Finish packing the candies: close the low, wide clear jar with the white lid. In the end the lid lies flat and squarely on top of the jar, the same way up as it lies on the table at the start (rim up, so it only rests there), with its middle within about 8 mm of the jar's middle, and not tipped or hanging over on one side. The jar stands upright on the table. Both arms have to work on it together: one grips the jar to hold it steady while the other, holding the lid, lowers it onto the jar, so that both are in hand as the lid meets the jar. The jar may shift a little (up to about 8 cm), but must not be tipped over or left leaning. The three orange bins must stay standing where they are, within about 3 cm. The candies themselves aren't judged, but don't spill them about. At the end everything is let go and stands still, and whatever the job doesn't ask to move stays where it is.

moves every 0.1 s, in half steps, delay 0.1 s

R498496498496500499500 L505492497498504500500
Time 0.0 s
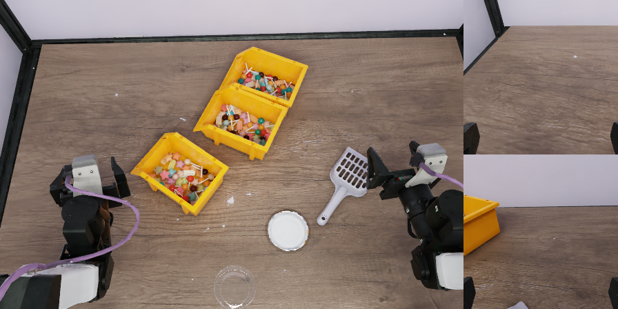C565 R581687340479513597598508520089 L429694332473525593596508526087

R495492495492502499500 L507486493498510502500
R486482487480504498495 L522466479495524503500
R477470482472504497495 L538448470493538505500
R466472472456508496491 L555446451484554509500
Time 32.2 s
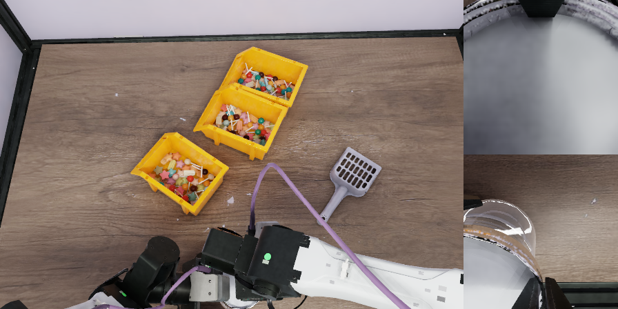C565 R516699271502600499600499504004 L504711271588547501503497400081

R496506497
R498506500
R498508500
R498506502
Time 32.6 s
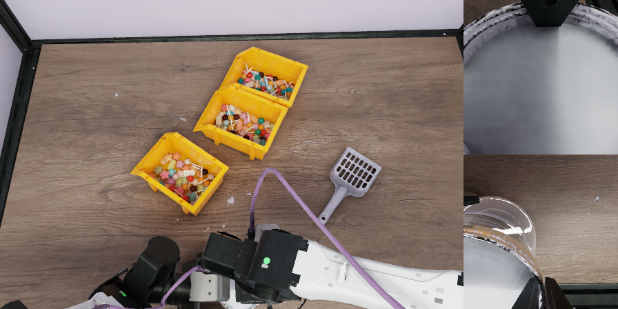C565 R516700271501600499600499504004 L504711271588547501503497400081

R498506502
R500508500500500498500
R502508500
R504510501
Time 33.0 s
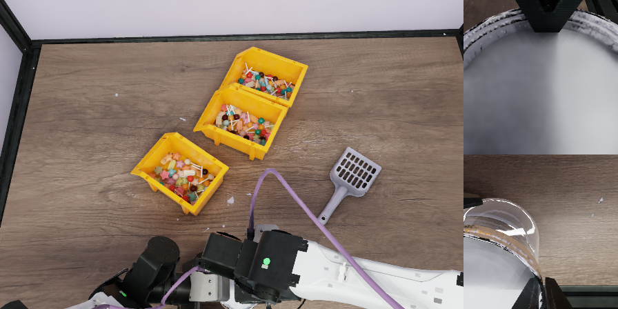C565 R515700271500600500600500503004 L504711271588547501503497400081

R504512501
R504514501499500494500
R504516499499500494500
R506516499499500494500
R506518499499500492500
R506520499499500492500
R506522499497500491500
R508524499498500489500
R508526499498500489500
R500500500500500500500
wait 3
R500500500500500500514
R500500500500500500513
R500500500500500500510
hold
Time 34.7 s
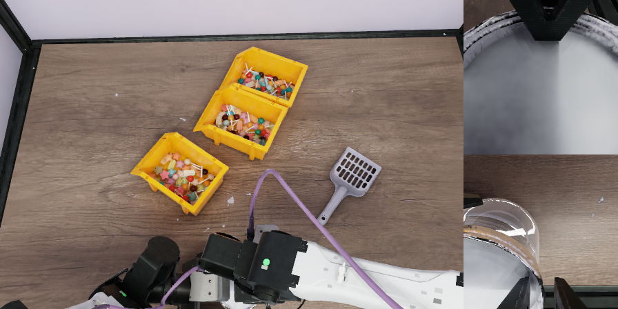C565 R515700271500600500600500503016 L504711271588547501503497400081

hold
hold
R500496500 L500500500500500500514
R500490500 L500500500500500500507
R502474500 L498500500500500500506
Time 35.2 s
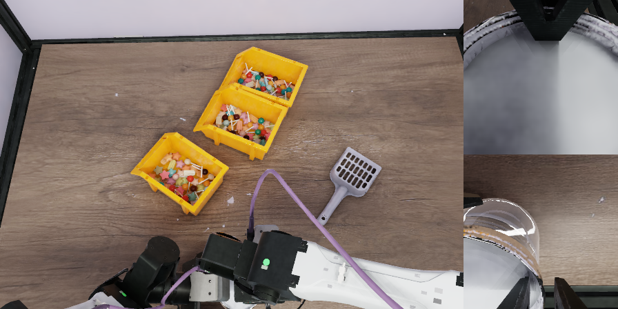C565 R515700271500600500600500503016 L504711271588547501503497400086

R504456501 L496500499
R518432501 L490500500499500504500
R528412501 L484500499499500508500
R553412501 L476496498500500510500
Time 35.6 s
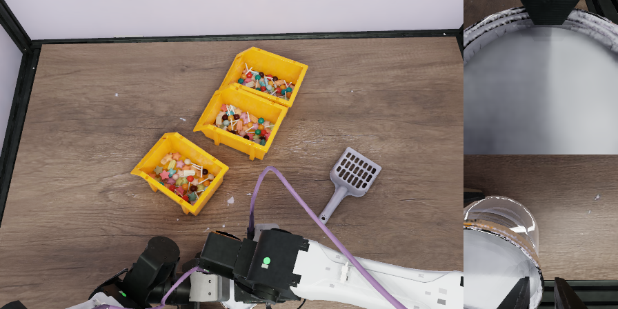C565 R516696270500600500600500503016 L503711271587549501503497400086

R572418505 L469492501502502513500
R584438505 L465486502501502516500
R590458508 L462484499498502520500
R584478505497498491500 L459480493496504522500
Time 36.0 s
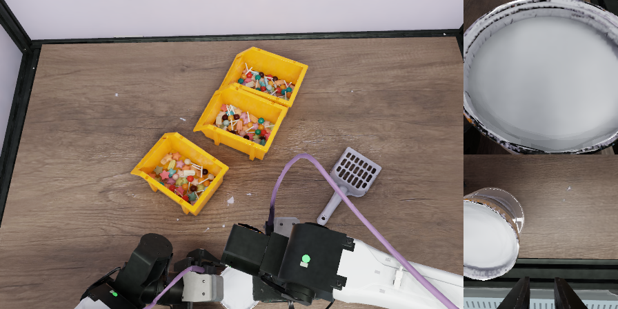C565 R525685271497600501600503502016 L499708272585553503504500400086

R575488503497496491500 L455482488494504523500
R555492501497496493500 L454484486492504523500
R542492501497496493500 L456482484490504523500
R528492503 L460482483493504519500
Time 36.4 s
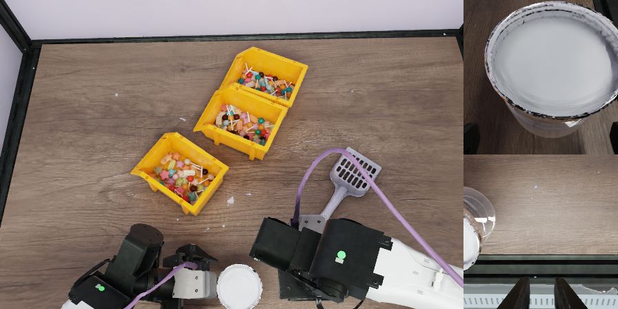C565 R532683271498600501600502503016 L493704273580560503504500400086

R522496504 L466482484493504517500
R518496503 L474486485496504513500
R516496503 L481490491496502511500
R516496501 L487492494499502508500
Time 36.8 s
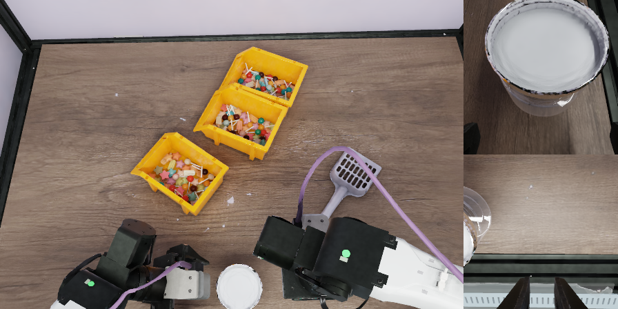C565 R533683271499600500600501504016 L490702271577564500503497400086

R516496503 L490492500
R516496503 L493490503
R516496503 L497490508
R516496503 L497490508
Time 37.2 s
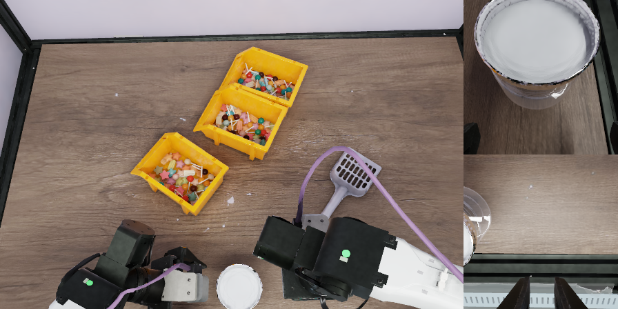C565 R533683271499600500600501504016 L489703270576565499502495400086

R516496501 L499490508
R514496500 L499488508
R508496499 L499490508
R506496499 L499488508
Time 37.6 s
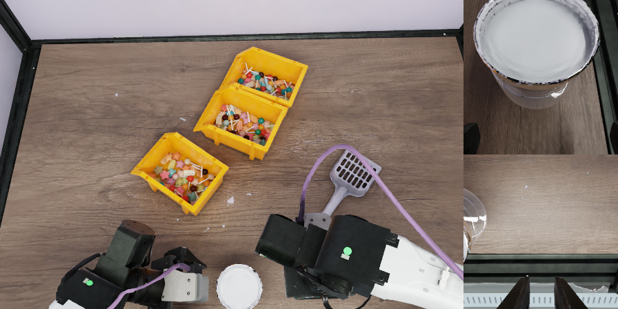C565 R534683271500600500600500504016 L489703270576565499502496400086

R504498501 L499488508
R504498501 L499488508
R504498501 L499490508
R504498501 L499488508
R504498501 L499490508
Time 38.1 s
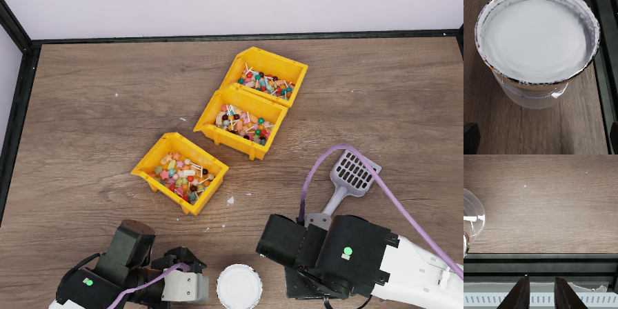C565 R535683271501600500600499504016 L489702270576565499502496400086

R504498501 L497492506
R504498501 L497494506
R504498501 L497494506
L499494506
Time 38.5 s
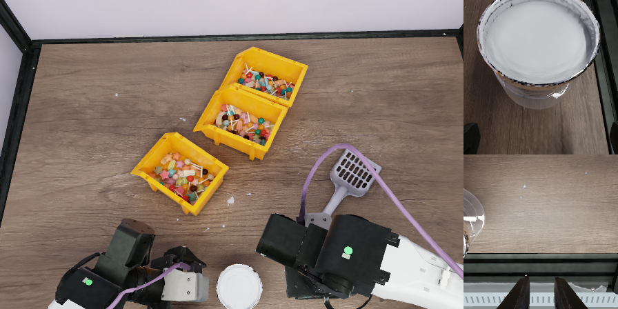C565 R535683271501600500600499504016 L489702270575566499502496400086

L499494506
L499494506
L499494504
L499494506
L499494506
L499494506
L499494504
L499494506
L499494504
L499494504
L499494504
L499494504
L499494504
L498496502
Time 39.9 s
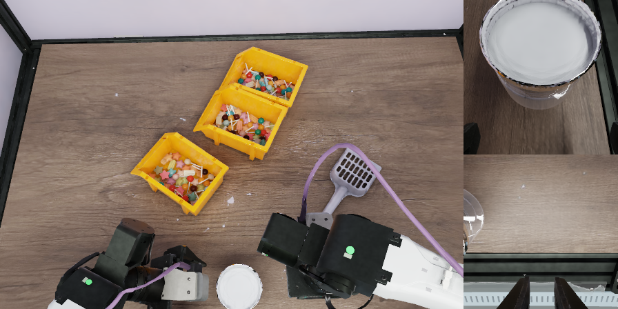C565 R535683271501600500600499504016 L489702270575566499502497400086

L498496502
L500496502
L500498502
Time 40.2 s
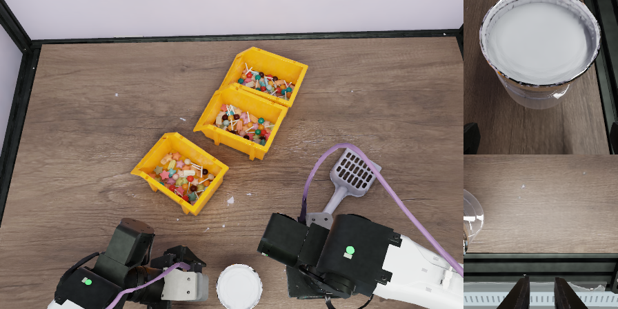C565 R535683271501600500600499504016 L489702270575566499502497400086

done
